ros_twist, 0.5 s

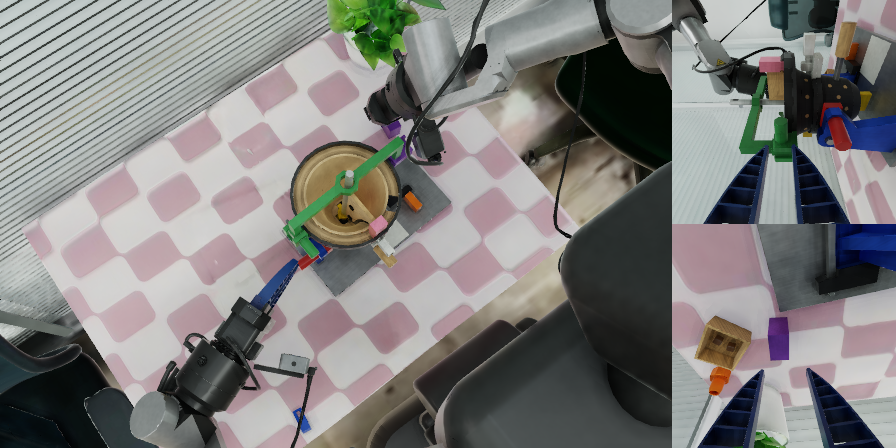R 483 -149 82, 26 -3 -96, 15 99 1, 43. L 336 160 174, 33 -94 1, 1 -1 -100, 23. Camera 153 208 1120, 20 -15 -97, -59 -81 0

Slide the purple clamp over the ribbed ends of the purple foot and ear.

right_twist: {linear: {x: 0.015, y: -0.009, z: -0.067}, angular: {x: 0.00, y: 0.02, z: 0.02}}
right_gripper: {position: 0.042}
left_twist: {linear: {x: 0.000, y: 0.000, z: 0.000}, angular: {x: 0.00, y: 0.00, z: 0.00}}
left_gripper: {position: 0.022}
